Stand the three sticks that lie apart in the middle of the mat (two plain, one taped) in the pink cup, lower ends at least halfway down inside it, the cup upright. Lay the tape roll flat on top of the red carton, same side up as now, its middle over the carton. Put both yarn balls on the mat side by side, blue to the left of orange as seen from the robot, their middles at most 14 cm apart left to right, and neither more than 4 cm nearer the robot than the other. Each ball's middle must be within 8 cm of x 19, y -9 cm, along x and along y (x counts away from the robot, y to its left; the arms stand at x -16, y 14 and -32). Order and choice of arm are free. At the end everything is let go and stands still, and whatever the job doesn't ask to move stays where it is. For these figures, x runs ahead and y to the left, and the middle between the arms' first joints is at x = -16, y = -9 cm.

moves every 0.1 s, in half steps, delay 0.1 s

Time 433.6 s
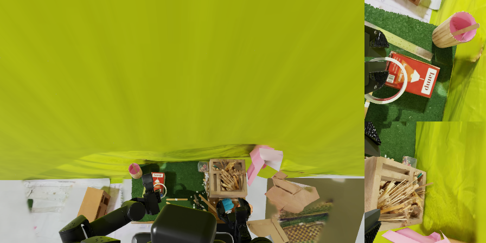C566 R560852305489556582599500513082e578766182 L463875314491594533596500527007e405775250

L485506549
L490504535
L494510524
L497516518
L499516514e516510501
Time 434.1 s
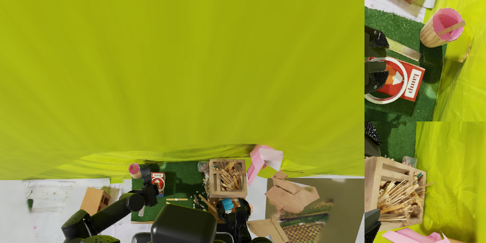C566 R560852305489556582599500513082e578766182 L460878322491594533596500527007e407775254

L499512510e514508499
L499512508
L499512508
L501510510
L501510510
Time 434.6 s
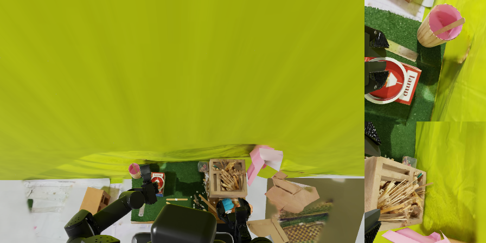C566 R560852305489556582599500513082e578766182 L459881324491594533596500527007e409776254

L500506504
L502502502
hold
hold
L502502500500500500516
L502502500500500500516
